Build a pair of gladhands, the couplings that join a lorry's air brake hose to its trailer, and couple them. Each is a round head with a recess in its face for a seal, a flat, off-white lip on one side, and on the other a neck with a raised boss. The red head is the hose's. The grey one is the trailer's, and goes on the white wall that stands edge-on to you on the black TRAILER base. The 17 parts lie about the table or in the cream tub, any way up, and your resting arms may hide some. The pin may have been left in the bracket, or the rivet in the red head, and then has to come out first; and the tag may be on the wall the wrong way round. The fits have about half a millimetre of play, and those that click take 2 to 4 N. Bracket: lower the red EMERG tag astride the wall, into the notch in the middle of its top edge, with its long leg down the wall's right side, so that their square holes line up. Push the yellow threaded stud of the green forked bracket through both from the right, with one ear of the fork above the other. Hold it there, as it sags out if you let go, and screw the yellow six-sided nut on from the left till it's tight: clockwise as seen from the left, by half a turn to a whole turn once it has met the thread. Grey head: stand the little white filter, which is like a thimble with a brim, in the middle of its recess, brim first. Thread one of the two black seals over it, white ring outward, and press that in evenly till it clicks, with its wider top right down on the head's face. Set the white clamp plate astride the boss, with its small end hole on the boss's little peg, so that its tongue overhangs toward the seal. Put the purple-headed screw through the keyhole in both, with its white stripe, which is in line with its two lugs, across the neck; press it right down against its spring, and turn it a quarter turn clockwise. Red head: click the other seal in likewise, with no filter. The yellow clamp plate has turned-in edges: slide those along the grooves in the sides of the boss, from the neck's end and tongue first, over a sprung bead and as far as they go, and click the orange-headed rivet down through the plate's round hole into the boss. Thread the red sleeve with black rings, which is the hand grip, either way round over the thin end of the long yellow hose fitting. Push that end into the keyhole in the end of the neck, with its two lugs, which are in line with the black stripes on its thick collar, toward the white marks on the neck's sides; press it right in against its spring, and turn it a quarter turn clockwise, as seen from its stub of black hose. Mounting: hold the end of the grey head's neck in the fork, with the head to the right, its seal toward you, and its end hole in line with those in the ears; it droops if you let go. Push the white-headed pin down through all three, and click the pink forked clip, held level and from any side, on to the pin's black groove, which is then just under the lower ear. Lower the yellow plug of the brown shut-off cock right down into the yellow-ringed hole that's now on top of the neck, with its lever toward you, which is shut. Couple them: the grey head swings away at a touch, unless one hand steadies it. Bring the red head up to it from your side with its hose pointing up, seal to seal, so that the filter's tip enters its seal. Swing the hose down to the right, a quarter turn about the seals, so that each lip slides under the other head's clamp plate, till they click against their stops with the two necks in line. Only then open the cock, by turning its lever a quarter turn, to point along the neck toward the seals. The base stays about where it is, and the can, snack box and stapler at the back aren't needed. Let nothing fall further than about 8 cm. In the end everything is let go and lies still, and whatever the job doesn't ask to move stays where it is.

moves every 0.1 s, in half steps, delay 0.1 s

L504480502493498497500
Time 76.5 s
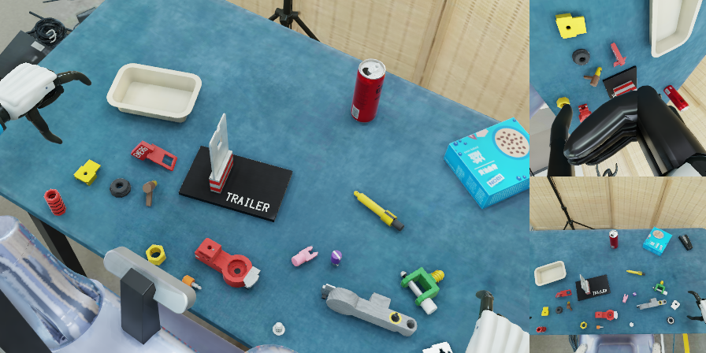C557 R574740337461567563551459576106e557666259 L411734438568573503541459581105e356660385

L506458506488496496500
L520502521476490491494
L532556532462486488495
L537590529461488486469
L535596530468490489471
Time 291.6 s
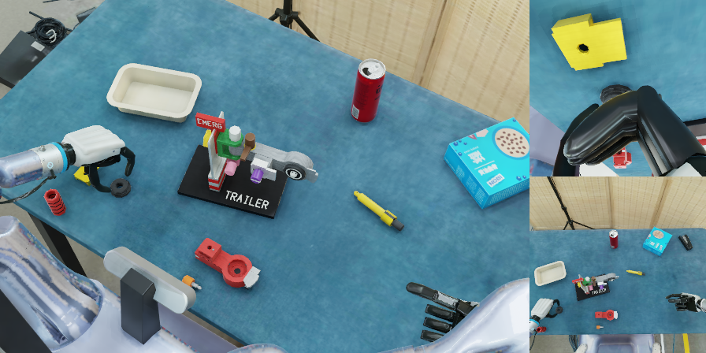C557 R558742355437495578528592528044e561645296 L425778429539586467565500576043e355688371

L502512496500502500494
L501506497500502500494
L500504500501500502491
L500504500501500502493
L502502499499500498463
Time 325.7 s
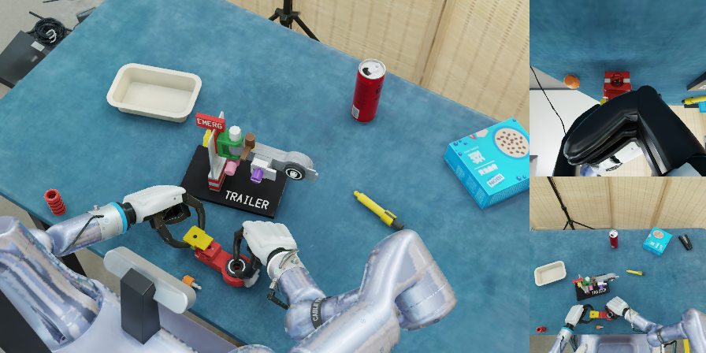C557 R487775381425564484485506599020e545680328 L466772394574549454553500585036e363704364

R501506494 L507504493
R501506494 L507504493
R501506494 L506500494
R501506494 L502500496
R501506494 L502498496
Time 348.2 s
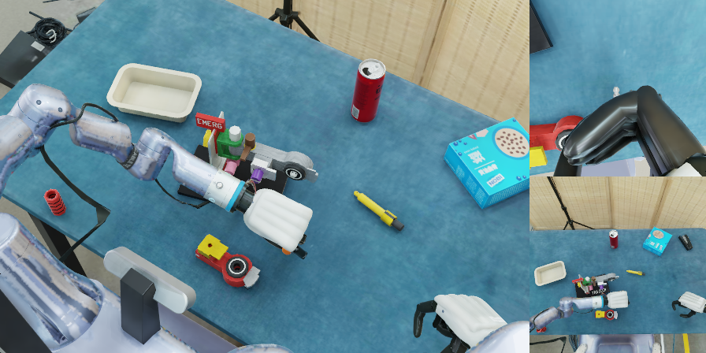C557 R561752336425564484484507599028e564659291 L509767387511598481584481449016e413692402

L470472504454466493490
L466474502452466494490
L464476503454466493490
L464478503454466493490
L462480503451466493490
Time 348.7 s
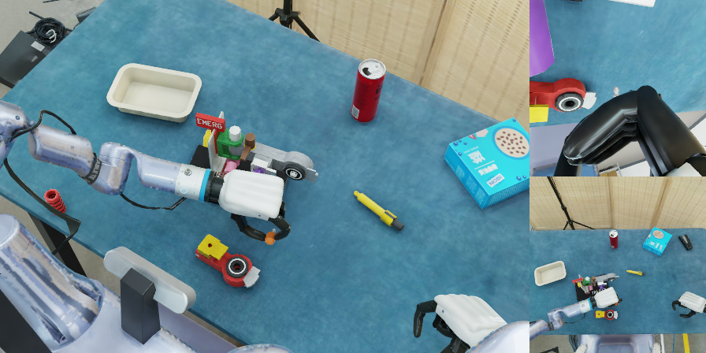C557 R561752336425564484484507599028e564659291 L501761388526582449592464489016e396697398

L461482501453466492490
L462484503454466493490
L461484501451468493490
L459486502451468493490
L459490502454466493490
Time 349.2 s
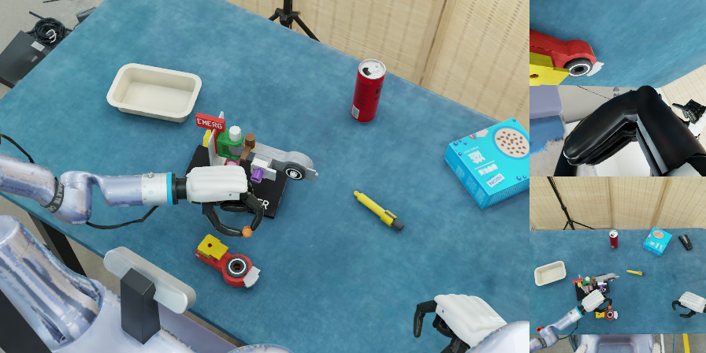C557 R561752336425564484484507599029e564659291 L490757389549552430587463533016e381702388

L461492501454466493490
L460494499452466494490
L462498500452468494490
L464502499451468493490
L467512499452466494490
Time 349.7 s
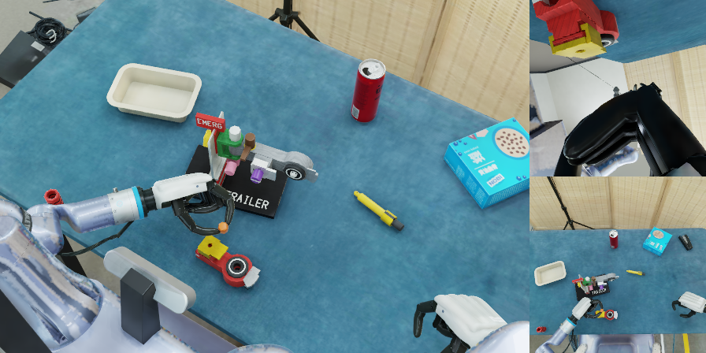C557 R561752336425564484484507599029e564659291 L480755390572519433569481570016e370705374

L469520500452466494490
L478534499469480496490
L487548498489492497490
L496530500
L502508499
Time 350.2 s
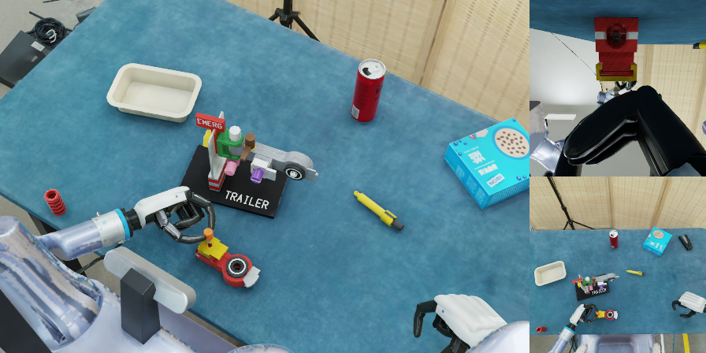C557 R561752336425564484484507599029e564659291 L474763390584500446554500584016e368708365

L504496500
hold
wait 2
L500502500502500496490
L499506498504500495490
L498510497
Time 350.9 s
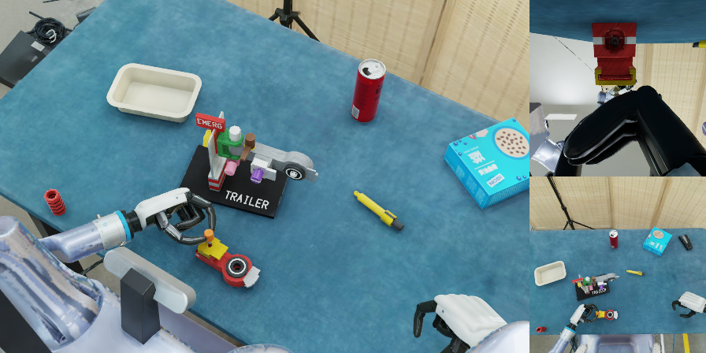C557 R561752336425564484484507599029e564659291 L474763390584499446554498584016e370709365

L501510497
L499510498
L501510497
L500510500
L501510497
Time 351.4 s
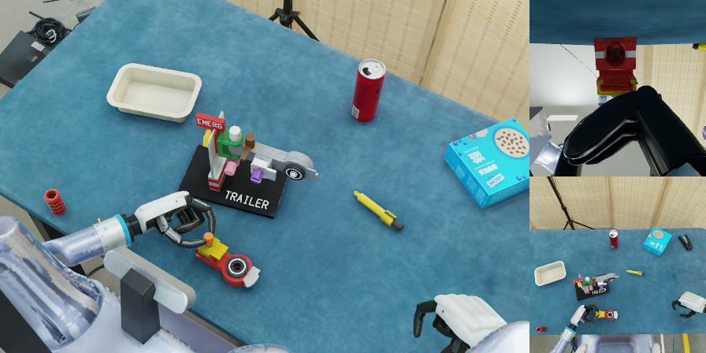C557 R561752336425564484484507599029e564659291 L474766390584499446554497584016e371710365

L499506498
hold
hold
hold
L501504497
L499508498500502500490
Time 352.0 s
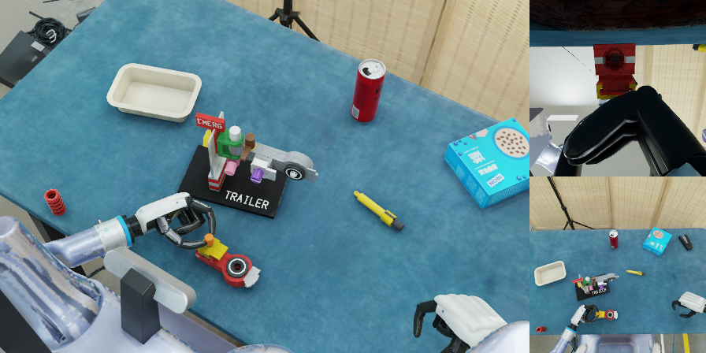C557 R561752336425564484484507599029e564659291 L474767390584499446554497584016e372711365

L500510500
L500510500500504500490
L499512498
L497514499501502502490
L496514498
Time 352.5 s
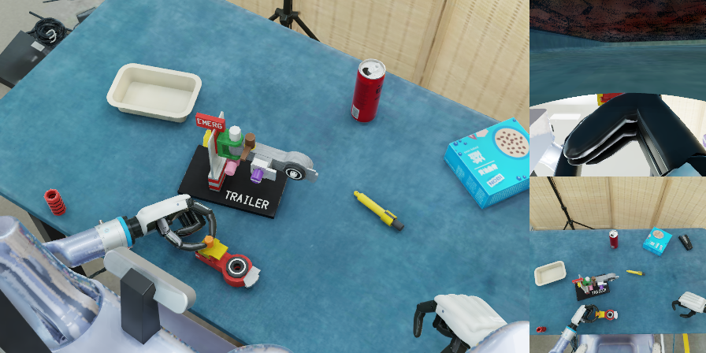C557 R561752336425564484484507599029e564659291 L474769390583499444556497583016e374711367

L497508499
L499504498
L499504498
L499504498
L499504498
L499504498
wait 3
L498502501499502503514
L498502501499502503506
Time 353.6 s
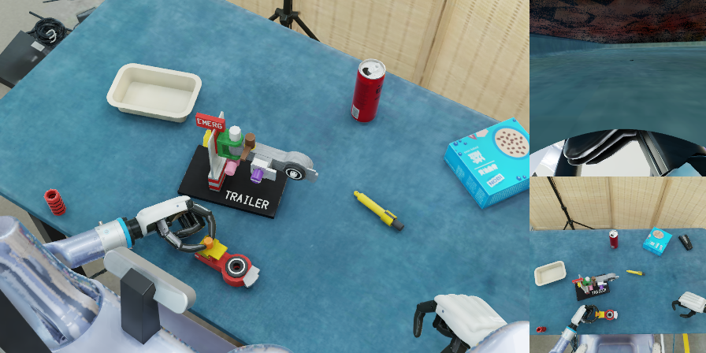C557 R561752336425564484484507599029e564659291 L473770390583499444556497583016e375712367

L498502501498500501520
L497500502500500500518
L498498504500500500510
L498498501500500500505
hold
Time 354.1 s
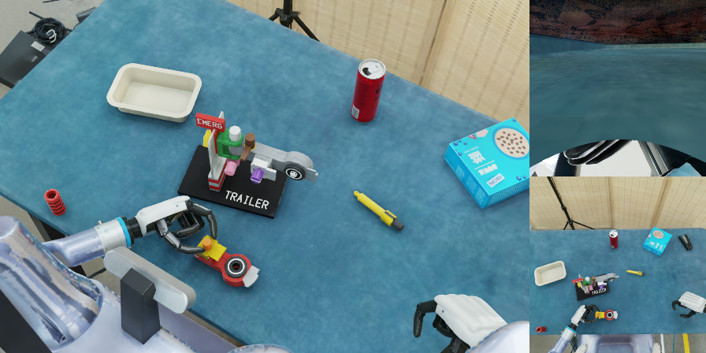C557 R561752336425564484484507599029e564659291 L473770390583499444556498583027e374711367

hold
hold
L493472507
L486444511
L477430498511506507500
L473432479525514518500
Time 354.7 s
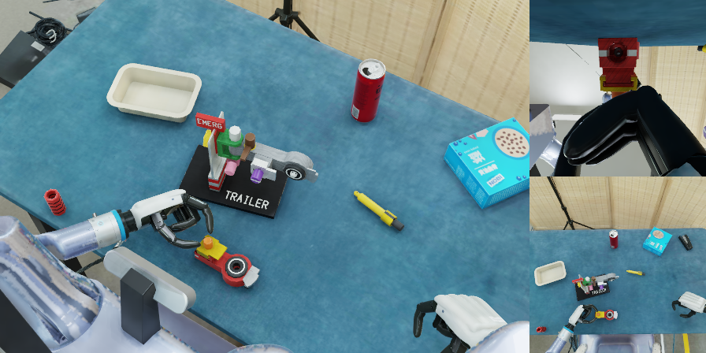C557 R561752336425564484484507599029e564659291 L471764390582503442558498582028e369707368

L481456465531520523510
L491478459535524526510
L505496462536526527516
L514500470536524527514
L525506480536524527519
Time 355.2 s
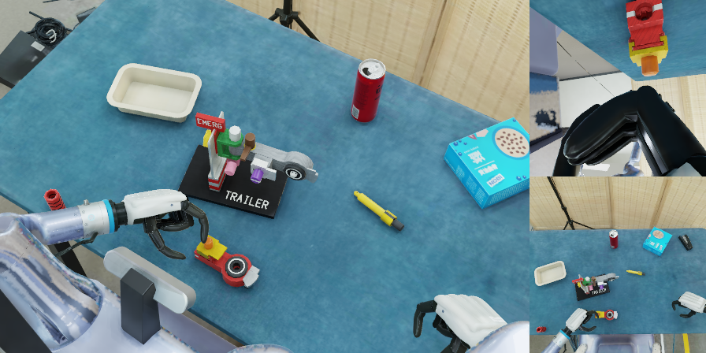C557 R561752336425564484484507599029e564659291 L468759381563541434575491565040e359698364

L535508488534524528515
L543512502536524527518
L548514510536524527514
L555526525537524529509
L563534534538524528505
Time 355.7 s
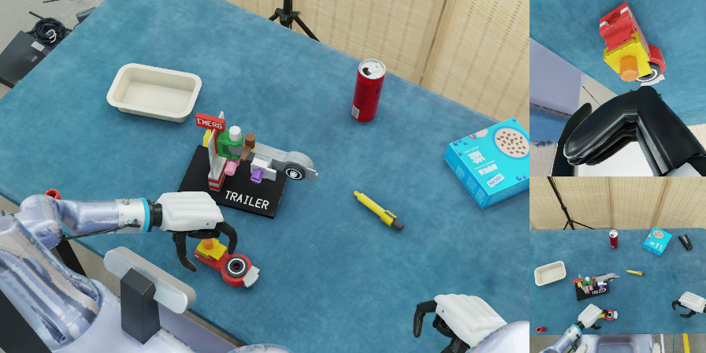C557 R561752336425564484484507599029e564659291 L477764380531576443590496543063e367709356

L549540526524514516500
L533542512509506506500e537514529
L514528508e514502522
L508504502
L504496502
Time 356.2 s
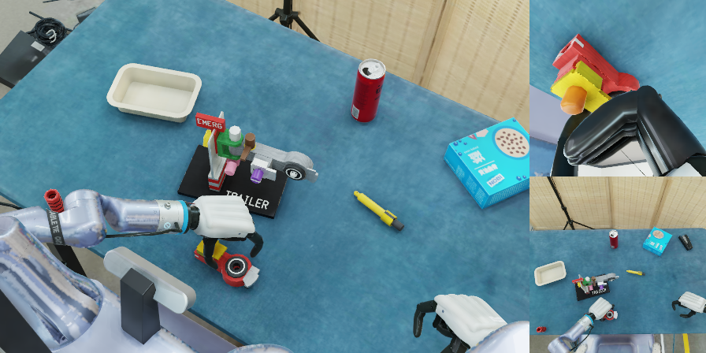C557 R561752336425564484484507599029e564659291 L485773384516587453594501533063e379717360

L504496502
L504496502
L504496502
L503498501
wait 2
L503514498
L504528495500502500500
L504532491500504500500
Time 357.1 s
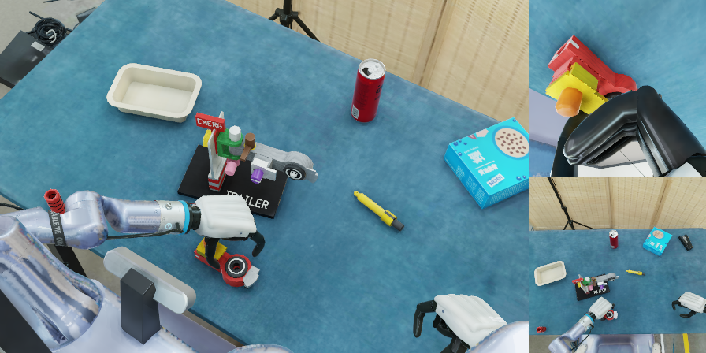C557 R561752336425564484484507599029e564659291 L486774384517587453594500533064e380717360

L504528491499506498500
L502524492e502496515
L501520494
L501510494500500500494
L501502494500500500494
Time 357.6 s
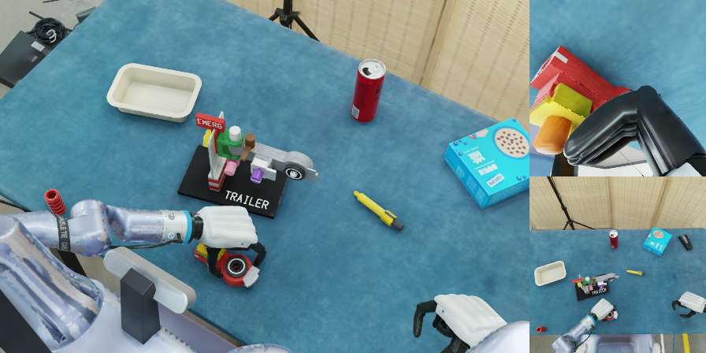C557 R561752336425564484484507599029e564659291 L486780383516587452595500531064e381716363

L501500497500500500490
L501500497500500500493
hold
hold
hold
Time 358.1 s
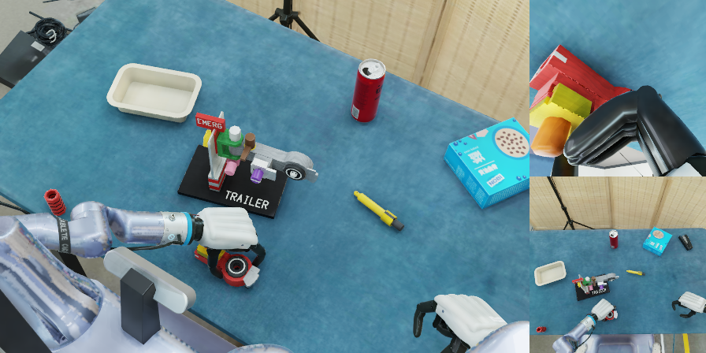C557 R561752336425564484484507599029e564659291 L486781382516587452595500531057e381717362

hold
L502500499500500500460
L500498500500500500460
L500498500500500500460e497496511
L501498502500500500460e497496511
L499500503503502501460
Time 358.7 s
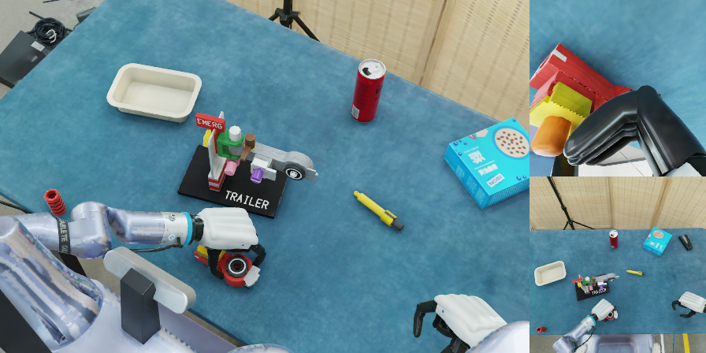C557 R561752336425564484484507599029e564659291 L486780382516586452595500532056e381717363

hold
hold
hold
hold
hold
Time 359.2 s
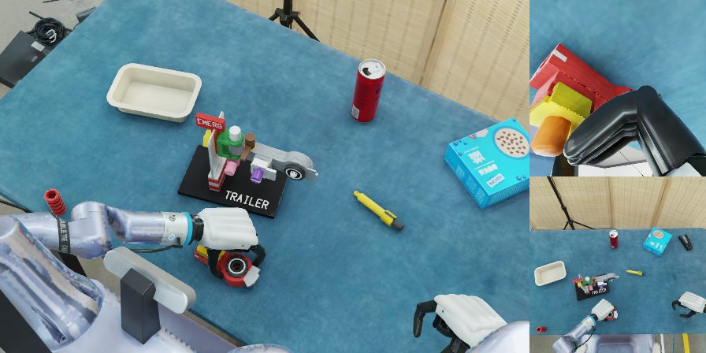C557 R561752336425564484484507599029e564659291 L486781382516586452595500531056e380716364

L500470500
L500438500
L481418507502520499490
L455416511500540500490
L427448519503552501490
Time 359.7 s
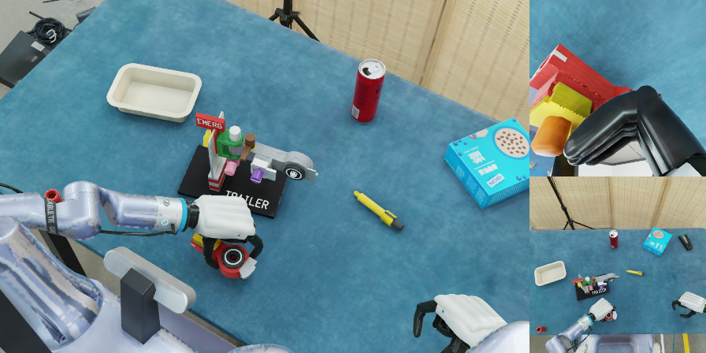C557 R561752336425564484484507599029e564659291 L483768382511586450598500522056e378708373

L447480516503534501490
L432500530502532503490
L453496512500526500490
L427504531506538501490
L401514523500554500490
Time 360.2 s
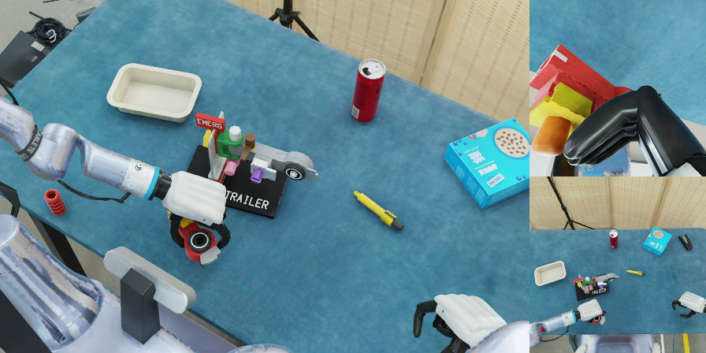C557 R561752336425564484484507599029e564659291 L469763386495586449600499490056e383673404

L385538535507564500490
L396552526504564500490
L436560511501540502490
L472562501498516501490
L493536497
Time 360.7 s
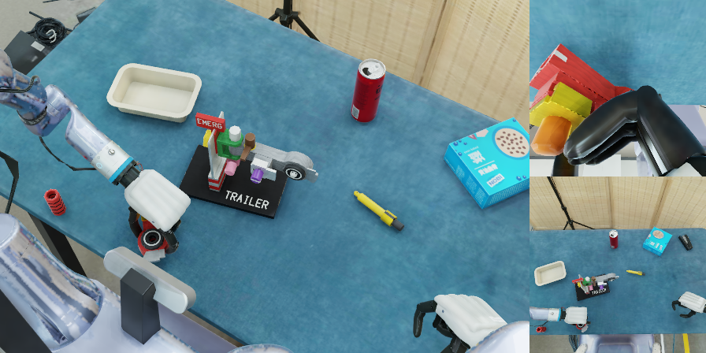C557 R561752336425564484484507599029e564659291 L448774392475587457586500449056e396676408

L495512496
hold
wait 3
L499506503
L499512503
L498514501
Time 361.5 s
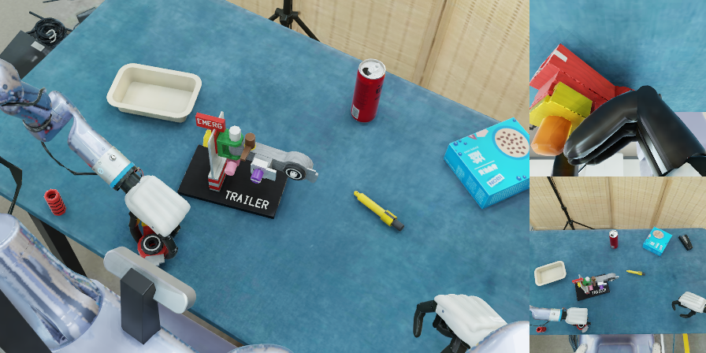C557 R561752336425564484484507599029e564659291 L447778392474586457586500448056e398682407

L497510499
L496510498
L498512497
L498508497
hold
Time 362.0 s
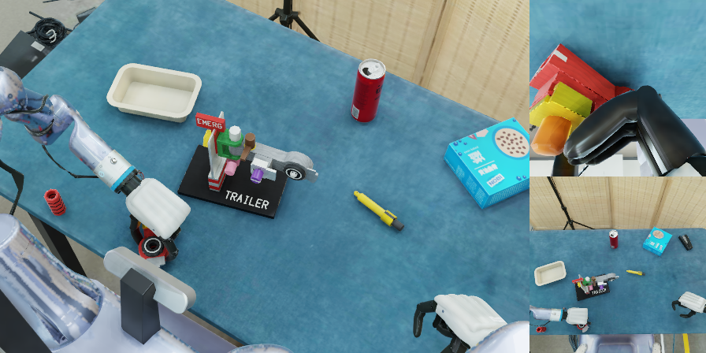C557 R561752336425564484484507599029e564659291 L447780392474586457586500448056e399685406

hold
hold
L499502498501500502514
L500500500501500502506
L501500502500500500521
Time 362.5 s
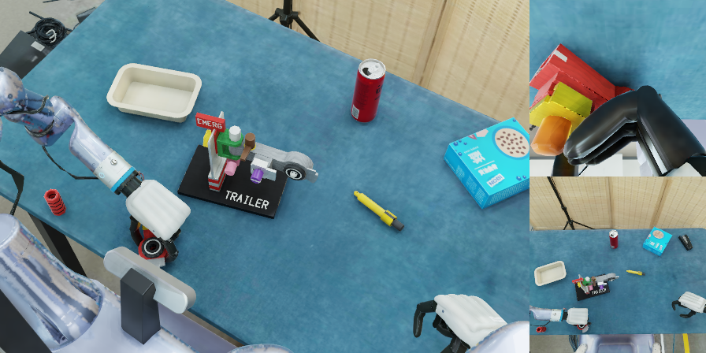C557 R561752336425564484484507599029e564659291 L447781392474586457586500448056e399685406

L501500502500500500519
L502500499500500500510
L500500500500500500505
hold
hold
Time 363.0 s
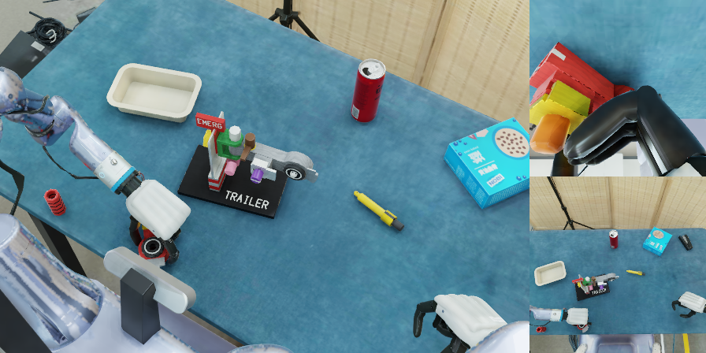C557 R561752336425564484484507599029e563658291 L447780392474586457586500448066e397683406

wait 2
R501476509501508502500 L496470493
R503454520501516502500 L492440486
R511464564506532501500 L475422494504482500500
R514488599507546503500 L460416504508462502500
R513510609506548506500 L435438521509446504496
R513522609505544504500 L427460533511440503500
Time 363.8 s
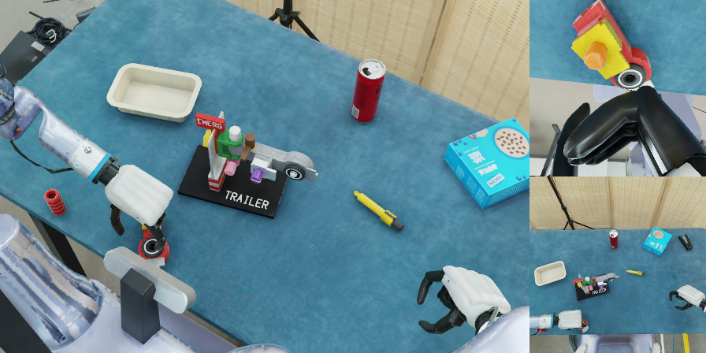C557 R562747350422563506510504599030e563652293 L440765392481588457593502464066e384664405

R509530610506540506500 L411476543511438503493
R506532609505540509500 L410480548510438501493
R505536607504538507505 L405486552511438503489
R501540608505538509505 L405490552511438503492
R500542606506538510505 L408496552510438501489
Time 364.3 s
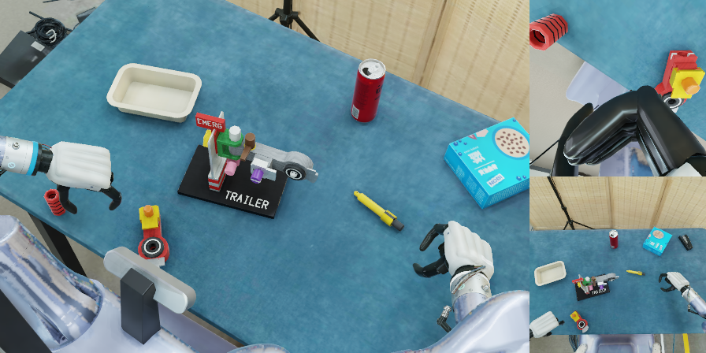C557 R566755378428560535544499590030e562661301 L418759404502593463598504518055e359654388

R498544604505538509505 L409500551512438500492
R494554600505538509500 L418514546512438500500
R487562597505538509500 L425528539510438501500
R480560566503522505500 L456542520506462499500
R474550542502506503500 L484552505501484497500
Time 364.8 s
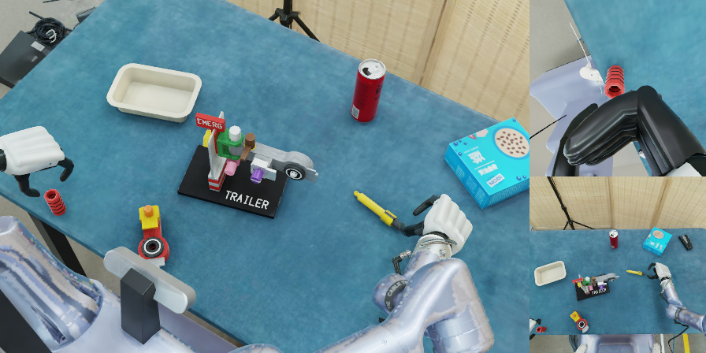C557 R566769403441555559570499571030e553678318 L397763416516596479576501565044e348658371

R489528516 L497534502
R491508505 L500510500
hold
R501496502
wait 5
R496512505 L502514499
R490526511 L503528498
